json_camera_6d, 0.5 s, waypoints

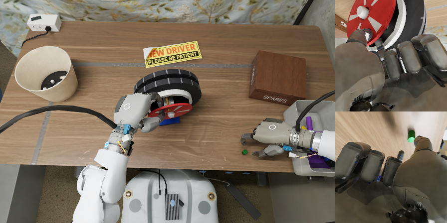R 302 134 783, -12 50 85, 64 70 -32, 34, tips -38 -151 234, -34 -194 235, -9 -152 134, 12 -153 130, 32 -156 123. L -16 -9 663, 43 3 90, -26 -95 15, 5, tips -47 160 223, -49 175 224, -23 155 128, -2 156 126, 18 165 120. Camera 823, 0 -41 -91
{"right": {"position": [0.302, 0.134, 0.783], "rotation": [0.759, -0.508, 0.408, 0.640, 0.698, -0.321], "gripper": 0.034, "thumb": [-0.038, -0.151, 0.234], "index": [-0.034, -0.194, 0.235], "middle": [-0.009, -0.152, 0.134], "ring": [0.012, -0.153, 0.130], "little": [0.032, -0.156, 0.123]}, "left": {"position": [-0.016, -0.009, 0.663], "rotation": [-0.866, 0.301, 0.400, -0.261, -0.953, 0.152], "gripper": 0.005, "thumb": [-0.047, 0.160, 0.223], "index": [-0.049, 0.175, 0.224], "middle": [-0.023, 0.155, 0.128], "ring": [-0.002, 0.156, 0.126], "little": [0.018, 0.165, 0.120]}}

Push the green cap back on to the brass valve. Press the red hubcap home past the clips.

{"right": {"position": [0.295, 0.154, 0.815], "rotation": [0.759, -0.503, 0.414, 0.639, 0.699, -0.322], "gripper": 0.033, "thumb": [-0.038, -0.152, 0.234], "index": [-0.034, -0.194, 0.235], "middle": [-0.009, -0.152, 0.134], "ring": [0.012, -0.153, 0.130], "little": [0.032, -0.156, 0.123]}, "left": {"position": [-0.015, -0.009, 0.663], "rotation": [-0.866, 0.301, 0.400, -0.262, -0.953, 0.151], "gripper": 0.014, "thumb": [-0.049, 0.157, 0.225], "index": [-0.049, 0.178, 0.225], "middle": [-0.023, 0.155, 0.128], "ring": [-0.002, 0.156, 0.126], "little": [0.018, 0.165, 0.120]}}
